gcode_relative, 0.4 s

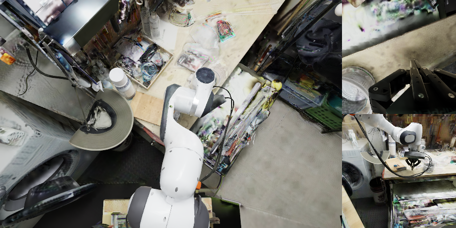R 656 -195 33, -1 1 -100, -54 84 1, 4. Camera 369 -73 1013, 23 0 -97, -1 -100 0

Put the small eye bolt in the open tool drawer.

G91 G1 X-39.8 Y-88.7 Z-8.1 A-0.3 B-0.1 C-1.3 S0.1
